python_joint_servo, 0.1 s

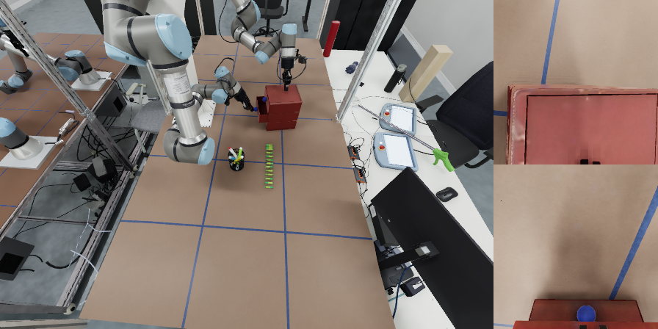R joints 13 -60 106 -83 67 -110, 393 -65 113, 55 8 -83, -15 99 0, 16. L joints -46 -145 -75 -115 -128 -81, 596 -12 232, 6 -42 -90, 14 -89 43, 8. Camera 431 -1133 1009, -4 58 -82, 100 6 0
right.servo_j([0.233, -1.044, 1.855, -1.442, 1.167, -1.914])
right.gripper.move(0.016)
left.servo_j([-0.805, -2.534, -1.313, -2.011, -2.236, -1.414])
left.gripper.move(0.008)

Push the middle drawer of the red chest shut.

right.servo_j([0.248, -1.034, 1.815, -1.386, 1.123, -1.933])
right.gripper.move(0.015)
